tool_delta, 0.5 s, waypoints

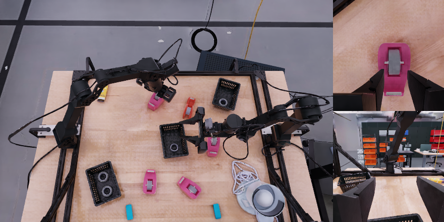R 84 871 300, -100 -4 -1, -1 0 100, 50. L -17 974 517, 9 99 14, 83 0 -55, 28. Camera 1060, 2 92 40, 100 -3 0

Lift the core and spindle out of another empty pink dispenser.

L336569455497489474501
